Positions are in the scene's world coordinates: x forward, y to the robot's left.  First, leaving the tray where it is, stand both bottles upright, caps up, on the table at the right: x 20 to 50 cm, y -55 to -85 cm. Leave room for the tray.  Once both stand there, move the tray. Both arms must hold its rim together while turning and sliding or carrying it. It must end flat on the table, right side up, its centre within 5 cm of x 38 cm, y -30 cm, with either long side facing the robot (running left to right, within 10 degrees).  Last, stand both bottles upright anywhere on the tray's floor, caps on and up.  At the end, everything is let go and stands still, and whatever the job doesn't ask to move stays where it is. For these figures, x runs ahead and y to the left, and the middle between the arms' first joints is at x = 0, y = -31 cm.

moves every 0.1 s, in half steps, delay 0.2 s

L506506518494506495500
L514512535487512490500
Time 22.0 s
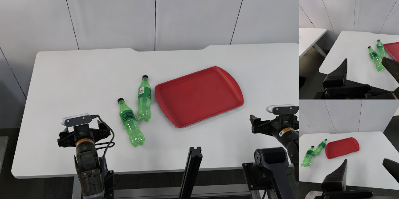C554 R603737404488553584599504511100 L444737393474552582596503528099

L528522567474520482500
L538526589469524476500
L551528607465526474500
L558524616465528474500
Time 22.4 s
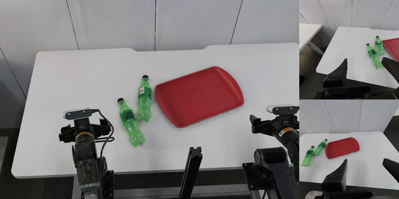C554 R603737404488553584599504511100 L447742401485565574598499520099

L567524625466524475500
L570528628466520478500
L579534633468518481500
L581540637467516483500
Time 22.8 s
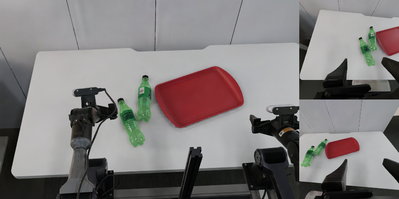C554 R603737404488553584599504511100 L456748419505582557599490506099

L588548639467514483500
L593552643465512484500
L598558642466512485500
L598564636466514485500
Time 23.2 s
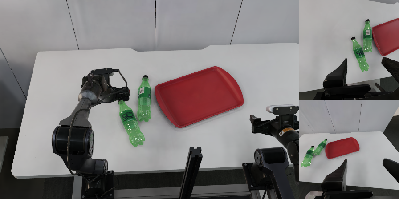C554 R603737404488553584599504511100 L469758441516592536598482501099

L595570621465514487495
L592572611465512487495
L575566586469512489500
L564560564472510489500
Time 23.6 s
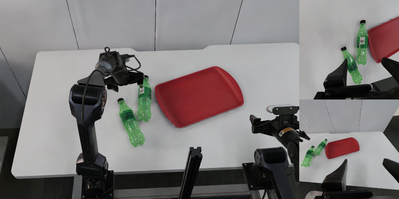C554 R603737404488553584599504511100 L484770463524596516597476499096

L547548539477508493500
L537538525480508493500
L524520509488506494500
L517506502494502495500
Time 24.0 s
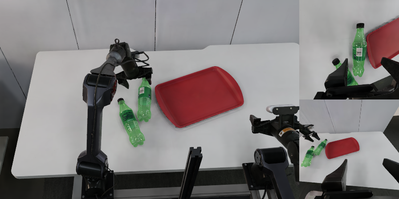C554 R603737404488553584599504511100 L491780473528596502596472498096

L512496499
L510492500
L510494500
L510494500
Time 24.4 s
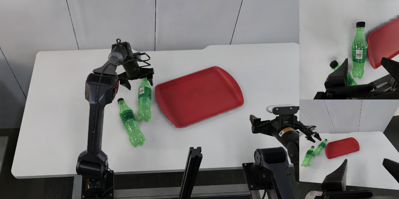C554 R603737404488553584599504511100 L492782473529596500596471498096

L508494501
L507496500
L504500499
hold
hold
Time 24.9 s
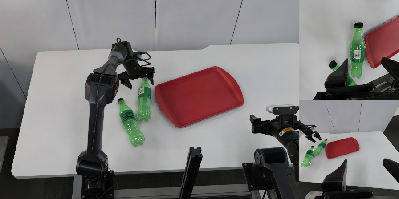C554 R603737404488553584599504511100 L493781473530595500595470498096

hold
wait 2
L503520500
L506542501500500503500
L511566502
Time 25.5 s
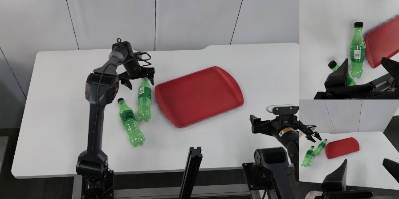C554 R603737404488553584599504511100 L493782473530595499595470498096

L513586500
L513584500502500499500
L511574502
L508552501
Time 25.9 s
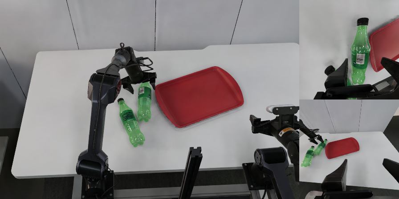C554 R603737404488553584599504511100 L495793472529596498596471498096

L507536502
L503522500
L500514500
L499512498500500500460
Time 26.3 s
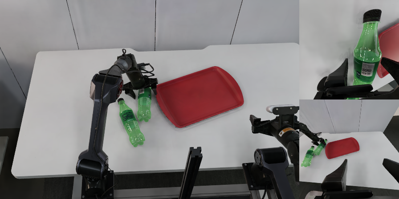C554 R603737404488553584599504511100 L497799472530595498595470498096

L499510498500500500460
L499510498500500500465
L499506498500500500484
L497506500500502500485
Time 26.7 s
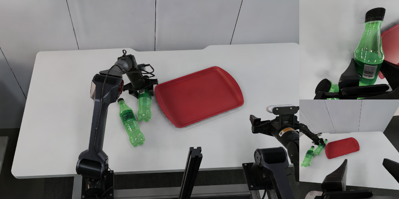C554 R603737404488553584599504511100 L497800472530595498595470498061

L497506500500500500486
L497506500502500499486
L497506500
L497506500
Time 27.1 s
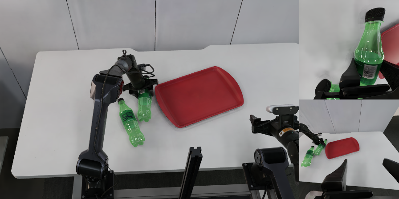C554 R603737404488553584599504511100 L497800472531595498595469498061

L496506501
L496506501
L497504500
L497504500
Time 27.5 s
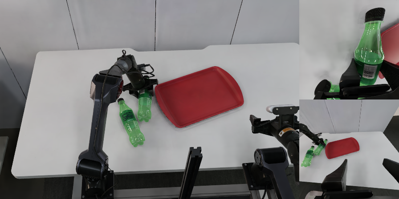C554 R603737404488553584599504511100 L497800472531595498595469498061

L497504500
L497504500
L497504500
L497504500
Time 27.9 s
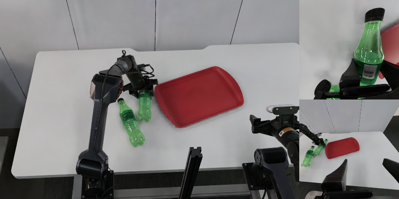C554 R603737404488553584599504511100 L497800472531595499595469498061

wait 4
L502476499
L504450499499498496490
L516402498500494490490
L529356495502494486490
L557320492507494480490
L580306492513496478490
L614318488520502477490
L636332484526508475490
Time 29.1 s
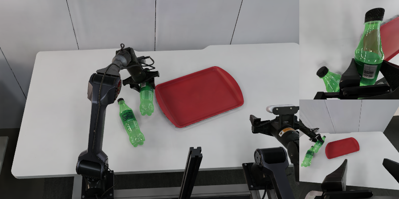C554 R603737404488553584599504511100 L502781473537593504593463501061

L657358481532512476490
L668376480537514477490
L676394484545512476490
L680404486546514475490
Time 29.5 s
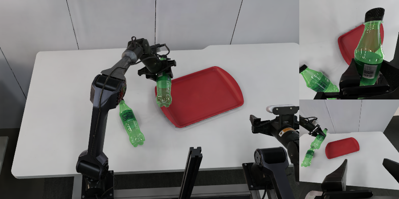C554 R603737404488553584599504511100 L524763471546588514589455489061

L680412486551514474490
L680420486552516476490
L679436482555516476490
L680446479556516475490
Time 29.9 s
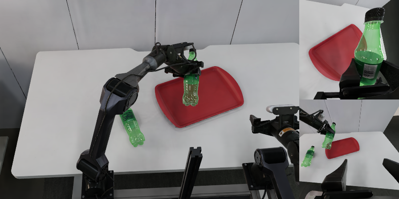C554 R603737404488553584599504511100 L554755468557576531582451470060

L681450473559516472490
L681450470563516470490
L673456466567518469490
L667460461571520468490
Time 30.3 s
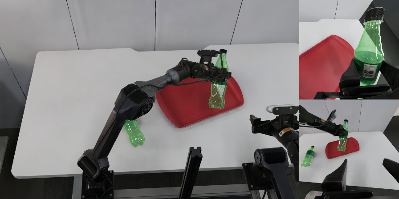C554 R603737404488553584599504511100 L583756464568558544573455448060

L641470461571520471490
L620474459571520474490
L592478465566518478490
L574478472560516480490
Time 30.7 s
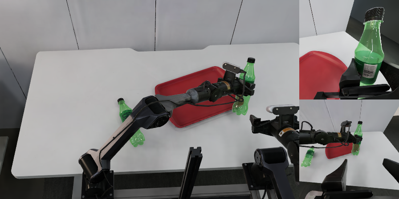C554 R603737404488553584599504511100 L607761458579533552561471426060

L554476479552514483490
L541474481548512484490
L532468486540510487490
L526464488536508488490
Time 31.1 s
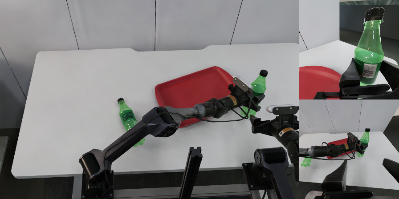C554 R603737404488553584599504511100 L616769455585514551553490415060

L520452490524506489490
L516446491514504489490
L512446493508502491490
L511446494506502491490
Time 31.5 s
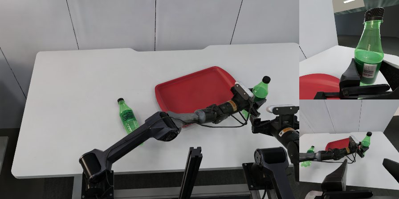C554 R603737404488553584599504511100 L618771454587506549549501413060

L511446494504502492490
L509446496504502492490
L508452494502502493490
L505464496
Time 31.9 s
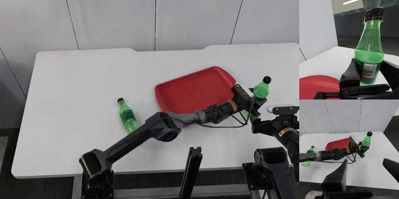C554 R603737404488553584599504511100 L619769454587504549549502413060

L503474498
L501486502
hold
hold
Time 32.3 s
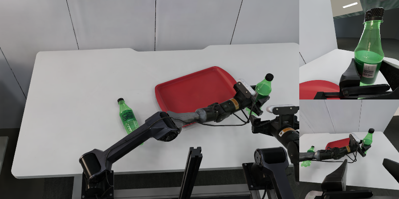C554 R603737404488553584599504511100 L620764453587502548548501413060

L498504501
hold
hold
L498516501502500499490
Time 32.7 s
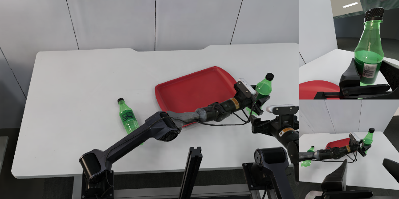C554 R603737404488553584599504511100 L620764453588502548548501412060

L500532503
L500542503502500496490
L500550503
L498540501
L497528502
L498514504
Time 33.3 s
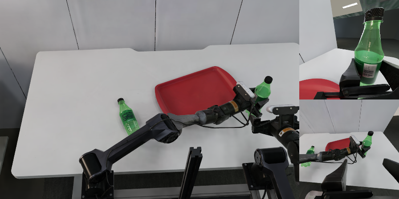C554 R603737404488553584599504511100 L620770453588502548548501412060

L498510504
L498510504
L498510504
L498510504500498497514
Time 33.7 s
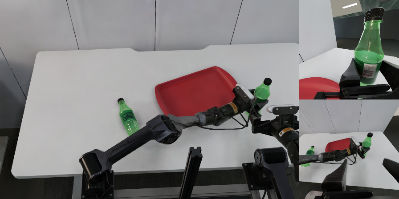C554 R603737404488553584599504511100 L620771453588501548548501412060

L497510502
L497510502499498498535
L497512502498498501526
L498514501498500501513
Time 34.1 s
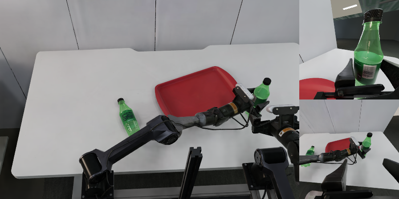C554 R603737404488553584599504511100 L620770453588498548548501412084

L498514501
L498510501
hold
L492496496498500501500
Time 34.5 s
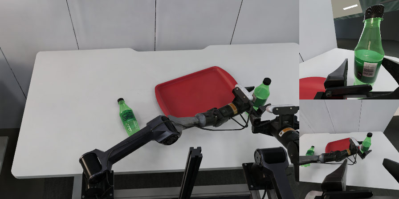C554 R603737404488553584599504511100 L620772453587499548548500413097

L484494492495500504500
L467490483492498506500
L455480477488498507500
L433474468483496508500
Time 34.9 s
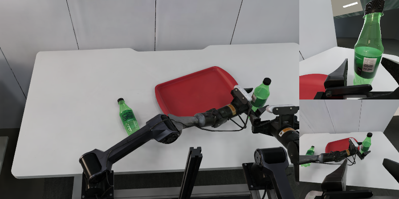C554 R603737404488553584599504511100 L617774452587504548548500413097

L418472462480494510500
L391476460469490516500
L372482457460486520500
L348490465451478525500
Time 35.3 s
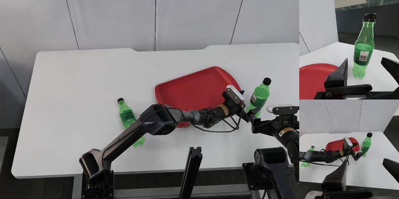C554 R603737404488553584599504511100 L604771446585516550552494415097

L329502477445474530500
L318514488440470533500
L311524496435466534500
L309530500434464532500
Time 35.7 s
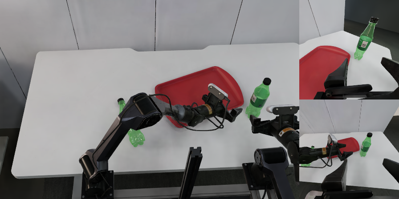C554 R603737404488553584599504511100 L578768441574541553564481425097

L310534498434462532500
L310538498433460531500
L311538496433460531500
L310538494432458529500
